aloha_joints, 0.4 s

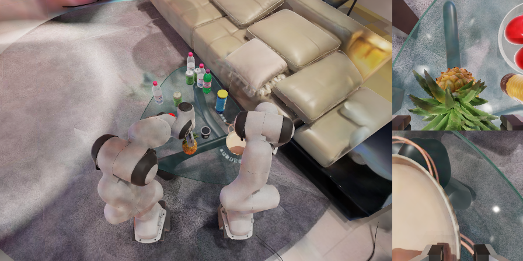R joints 0 27 -23 -142 76 147 -18, 384 -416 26, 20 32 -93, -47 -80 -37, 27. L joints 28 -2 -58 -144 -3 143 -85, 401 19 203, 0 -1 -100, 98 21 0, 78. Camera -192 -14 1268, 51 -1 -86, -3 -100 0
[0.493, -0.032, -1.015, -2.508, -0.053, 2.490, -1.482, 1.00, 0.001, 0.466, -0.398, -2.479, 1.334, 2.574, -0.309, 0.34]

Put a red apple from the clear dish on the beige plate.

[0.435, -0.258, -0.894, -2.425, -0.257, 2.245, -1.216, 1.00, 0.103, 0.158, -0.596, -2.631, 0.849, 2.619, 0.060, 0.33]
